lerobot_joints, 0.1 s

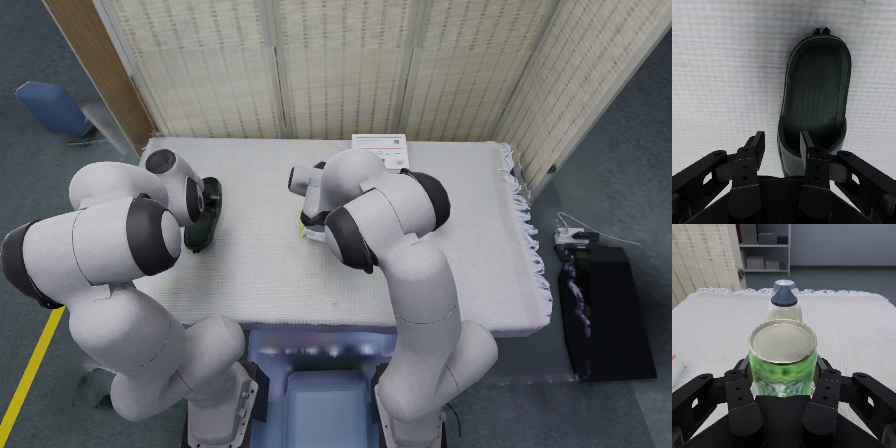R joints 32 32 -7 -114 -55 100 101, 526 -216 124, 4 -90 -42, -100 -5 0, 53. L joints 34 5 -22 -147 -3 165 148, 498 354 126, 24 1 -97, -4 100 0, 36. Camera -130 -46 1131, 50 0 -87, 1 -100 1
{"right_j1.pos": 31.8, "right_j2.pos": 31.5, "right_j3.pos": -6.6, "right_j4.pos": -114.0, "right_j5.pos": -54.7, "right_j6.pos": 100.4, "right_j7.pos": 101.4, "right_grip.pos": 62, "left_j1.pos": 34.4, "left_j2.pos": 4.8, "left_j3.pos": -22.1, "left_j4.pos": -146.9, "left_j5.pos": -2.7, "left_j6.pos": 164.9, "left_j7.pos": 147.9, "left_grip.pos": 42}

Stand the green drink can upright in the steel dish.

{"right_j1.pos": 31.8, "right_j2.pos": 32.6, "right_j3.pos": -6.6, "right_j4.pos": -113.5, "right_j5.pos": -54.7, "right_j6.pos": 100.6, "right_j7.pos": 101.8, "right_grip.pos": 15, "left_j1.pos": 34.4, "left_j2.pos": 4.8, "left_j3.pos": -22.1, "left_j4.pos": -146.9, "left_j5.pos": -2.7, "left_j6.pos": 164.9, "left_j7.pos": 147.9, "left_grip.pos": 42}
